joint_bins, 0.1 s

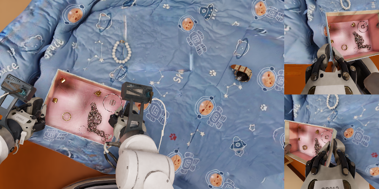R joints -96 -98 62 -112 -98 35 70, 412 -19 92, 62 14 -77, -13 -95 -28, 8. L joints 99 -71 -85 -111 58 -16 -58, 422 187 94, 57 -42 -70, -46 -87 15, 5. Camera 303 9 871, 19 -10 -98, -2 -99 10

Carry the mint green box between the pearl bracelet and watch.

129 129 130 128 129 126 128 2 127 127 130 129 129 129 128 0
